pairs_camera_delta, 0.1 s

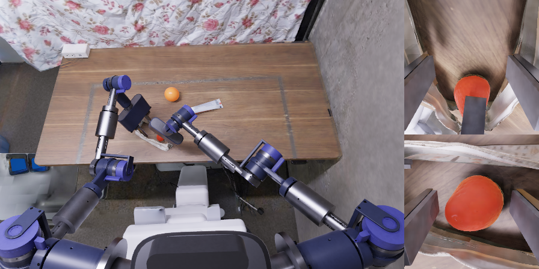R -198 5 1342, -28 12 95, 80 58 16, 53. L -261 -25 1355, 39 59 71, 50 -78 37, 54. Camera 1239, -2 -44 -90

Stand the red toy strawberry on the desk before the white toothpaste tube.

R: position x=+0 y=+2 z=+3 rotation rx=+0.0 ry=+0.1 rz=-0.1 grip=-8 | L: position x=+0 y=+0 z=+0 rotation rx=-0.1 ry=+0.0 rz=+0.1
